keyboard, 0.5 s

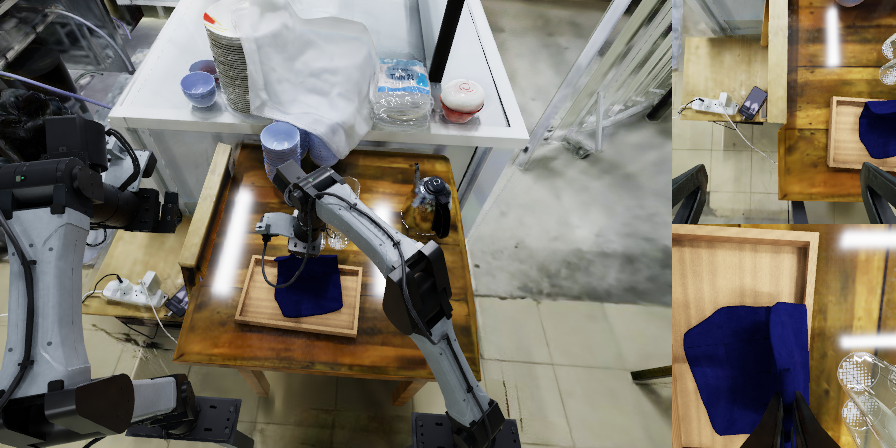R -65 739 435, -22 98 1, 6 0 100, 9. L -316 537 386, 1 88 48, 100 0 -3, 98. Camera 852, 2 82 57, 100 -2 0

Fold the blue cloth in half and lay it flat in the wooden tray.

R> x9
